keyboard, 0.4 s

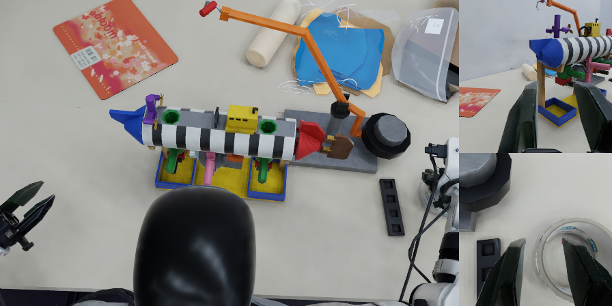R 383 813 421, 9 71 70, 99 1 -14, 28. L -294 703 333, 71 -21 67, 69 0 -72, 28. Camera 893, 0 87 50, 100 0 0

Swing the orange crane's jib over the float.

R> a2 f16 s2 q1 l2 x1
